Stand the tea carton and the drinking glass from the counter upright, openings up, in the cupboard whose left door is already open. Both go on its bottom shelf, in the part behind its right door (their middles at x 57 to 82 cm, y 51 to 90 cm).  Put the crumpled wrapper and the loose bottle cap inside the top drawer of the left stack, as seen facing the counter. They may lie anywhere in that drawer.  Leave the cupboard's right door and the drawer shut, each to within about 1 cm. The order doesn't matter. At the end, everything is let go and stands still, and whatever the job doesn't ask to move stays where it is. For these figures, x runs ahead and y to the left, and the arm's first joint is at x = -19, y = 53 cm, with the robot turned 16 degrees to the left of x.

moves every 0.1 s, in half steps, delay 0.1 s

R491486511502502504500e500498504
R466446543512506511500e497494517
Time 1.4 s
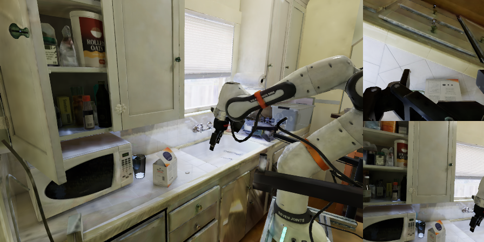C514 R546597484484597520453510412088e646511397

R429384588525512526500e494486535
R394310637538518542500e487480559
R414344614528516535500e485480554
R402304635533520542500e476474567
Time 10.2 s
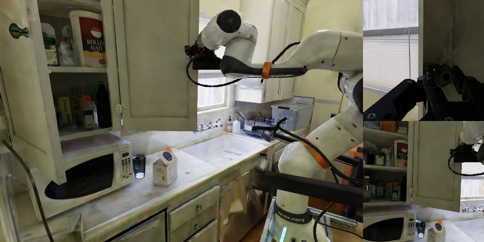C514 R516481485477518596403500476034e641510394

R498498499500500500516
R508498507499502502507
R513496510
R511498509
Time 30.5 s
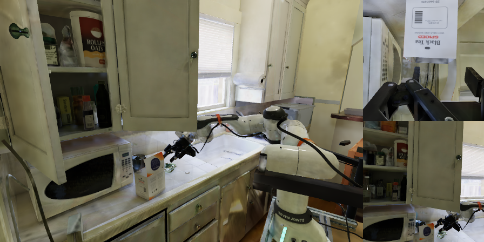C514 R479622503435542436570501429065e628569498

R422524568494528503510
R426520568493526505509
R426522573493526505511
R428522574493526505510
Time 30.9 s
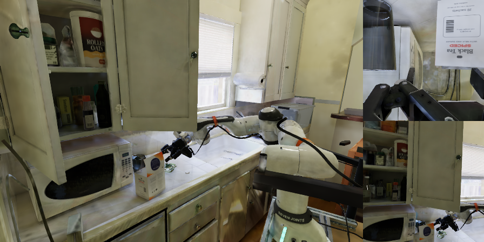C514 R472625511428542445562501421077e624570499

R430522570493526505508
R445516552493520505500
R450514543494516506500
R455514539494516506500
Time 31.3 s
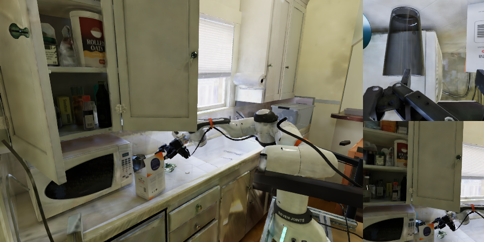C514 R464627519422541453552501415086e618573500

R458514538493514505500
R461514535494514503500
R464512530494512503500
R467512525495510504500
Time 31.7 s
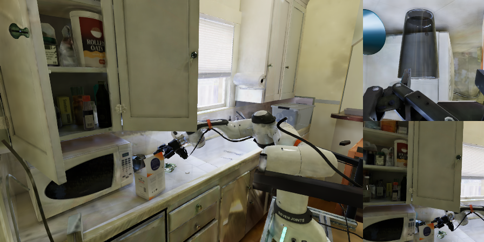C514 R461629524419540458547502412086e616575500

R469510522495508504500
R469512522494508503500e469510501
R469512522494508503500e469508501
R473512519496508502500
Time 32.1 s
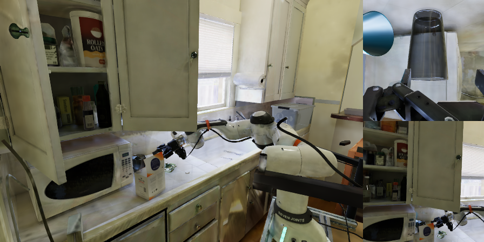C514 R459629527417539461543500410086e614576500

R478510515
R482508508
R484506507
R487506506
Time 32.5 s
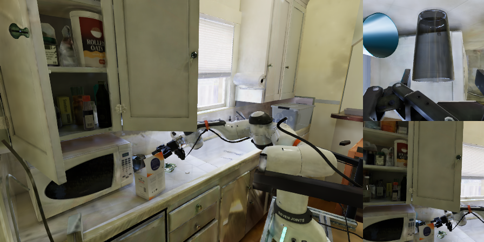C514 R457630528416538462541499409086e612576500

R487508506
R488506505
R492506502
R495502501
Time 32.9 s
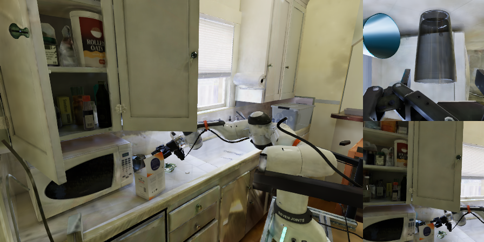C514 R456630529415538463540500409086e611576500

hold
hold
hold
hold
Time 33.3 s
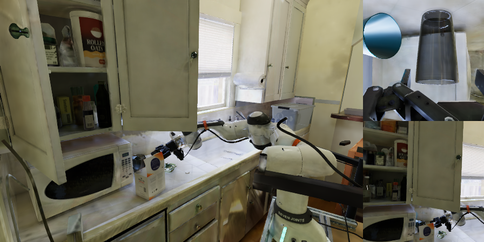C514 R455631529415538463540500409086e610576500

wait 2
R480504486
R457506475
R437510466
R421514464
R419516468
R429516475
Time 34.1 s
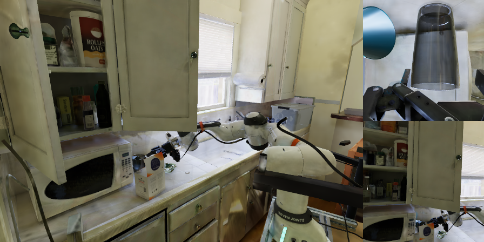C514 R448632524416538462541501409086e604577500

R442514485
R454512492
R463510497
R469508498
